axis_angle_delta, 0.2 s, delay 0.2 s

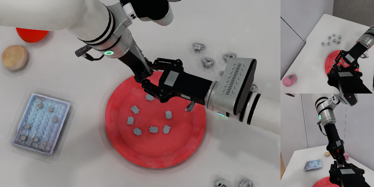R 394 32 166, 42 87 -24, 90 -43 0, 31. L 398 33 186, 15 -34 -93, -91 -42 0, 16. Camera 109 38 780, 36 1 -93, 2 -100 0

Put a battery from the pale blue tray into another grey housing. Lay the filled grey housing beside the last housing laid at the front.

right position: 0.0 0.0 0.0; rotation: -0.12 0.06 -0.99 0.1; gripper: 1.8
left position: -0.1 0.6 1.4; gripper: 1.4
